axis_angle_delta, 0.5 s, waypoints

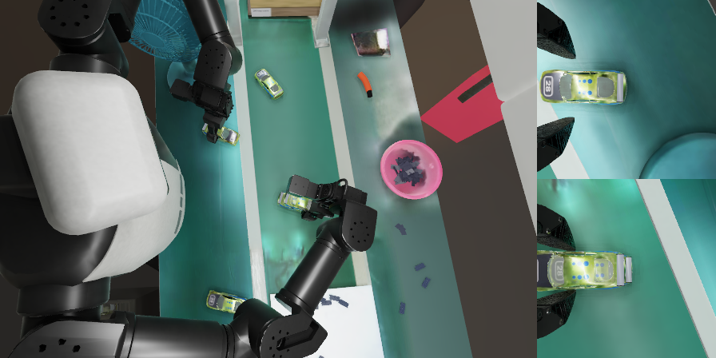R 411 4 58, -24 8 -97, 34 94 0, 51. L 136 278 47, -10 5 -99, 43 90 0, 74. Camera 284 -103 948, 1 21 -98, 100 -5 0

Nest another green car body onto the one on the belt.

right position: -1.1 0.3 -0.4; rotation: 0.24 -0.30 0.92 0.4; gripper: 1.0
left position: 0.1 -0.1 -1.0; rotation: 0.80 -0.60 0.03 0.1; gripper: 7.4
